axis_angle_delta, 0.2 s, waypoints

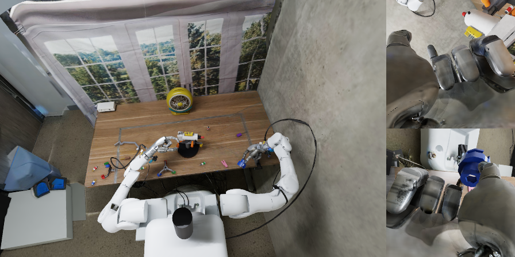R 362 -418 110, -65 56 -50, -58 5 81, 35, tips -39 -143 239, -37 -190 240, -11 -149 138, 8 -150 135, 27 -154 126. L 427 33 289, -27 -96 -8, 96 -27 7, 34, tips -54 145 233, -53 188 233, -27 152 133, -6 155 129, 17 164 122. Camera -182 -35 1406, 55 -3 -84, -7 -100 -1

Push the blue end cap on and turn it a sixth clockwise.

right position: 0.2 -0.4 2.7; rotation: 0.71 0.42 -0.57 8.6; gripper: 0.0; index: 0.0 0.0 0.0; ring: 0.0 0.0 0.0
left position: 0.0 0.0 0.0; rotation: -0.12 -0.87 -0.48 0.2; gripper: 3.7; thumb: 0.0 0.1 0.0; index: 0.0 -0.1 0.0
